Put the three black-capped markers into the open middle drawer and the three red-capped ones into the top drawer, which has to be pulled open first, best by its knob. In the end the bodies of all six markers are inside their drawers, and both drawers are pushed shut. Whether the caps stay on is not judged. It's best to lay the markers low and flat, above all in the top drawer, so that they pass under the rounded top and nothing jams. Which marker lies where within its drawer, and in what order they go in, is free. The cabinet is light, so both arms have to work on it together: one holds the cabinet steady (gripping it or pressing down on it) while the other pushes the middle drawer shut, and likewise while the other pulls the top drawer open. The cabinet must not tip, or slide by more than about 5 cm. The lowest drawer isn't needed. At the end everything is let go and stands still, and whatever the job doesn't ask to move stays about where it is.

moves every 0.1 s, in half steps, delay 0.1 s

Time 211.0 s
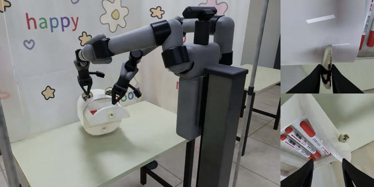C520 R469612518459591496487490401043e554522557 L428613549507600504539501408016e468537471

R505472481503540500500e500470482
R504480480503538500500e494476479
R502498479506538500500
R503516469504536498500
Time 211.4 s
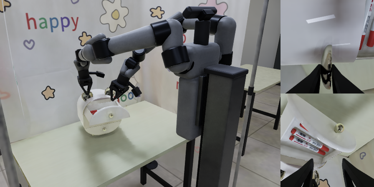C520 R469607516459591511458493409043e553518555 L428613549507600504539501408016e468537471

R501526464503536497500
R498530465501536496500
R497530463501536496500
R496528468503538497500
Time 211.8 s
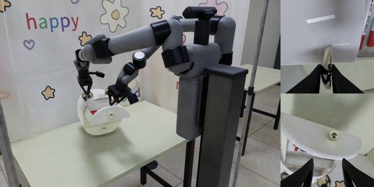C520 R469612511466591524435496424043e547522550 L428613549507600504539501408016e468537471

R497528469503538497500
R497528466503536497500
R496534468503532497500e460526445
R497538469501530498500e463528445
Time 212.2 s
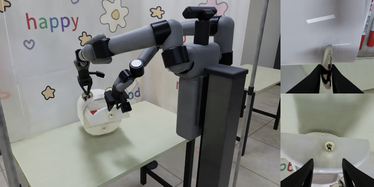C520 R469618506476591535416499445043e539528542 L428613549507600504539501408016e468537471

R494536485500518500500
R493536496500508500500
R486524520
R480510533
